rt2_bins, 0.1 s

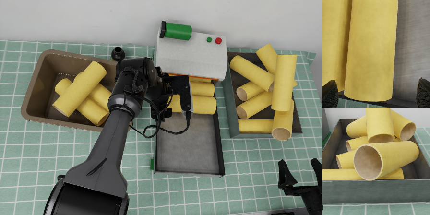R 178 -296 145, 96 -4 -28, -3 -100 2, 100. L 378 71 132, 6 -44 -90, -100 0 -7, 68. Camera 156 206 733, 31 -19 -93, -7 -98 17

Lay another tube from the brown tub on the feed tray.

0 128 128 128 128 128 128 0 131 139 133 130 129 141 66
